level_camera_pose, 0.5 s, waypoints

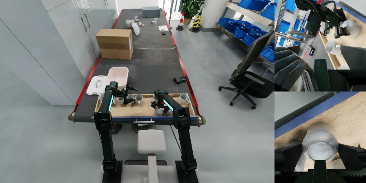R 178 896 512, 3 100 6, -88 0 47, 75. L -37 687 533, 94 32 12, -23 85 -48, 85. Camera 959, -2 77 64, 100 3 0
R545724378503600506412500547075 L491672383594532512477585452085

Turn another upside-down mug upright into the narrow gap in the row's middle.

R540695379493589545401488508034 L495672384594532512477585453086
